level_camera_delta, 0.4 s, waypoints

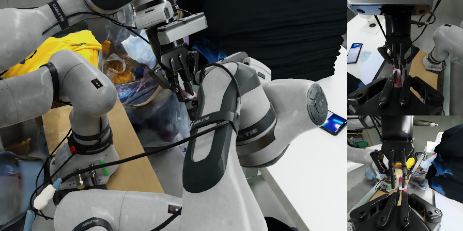R 42 570 685, -54 53 65, 77 0 64, 10. L 27 550 690, 33 85 -41, -77 0 -63, 26. Camera 1465, 0 67 75, 100 0 0

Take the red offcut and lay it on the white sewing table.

R499500500500499500490 L502500502500499500559
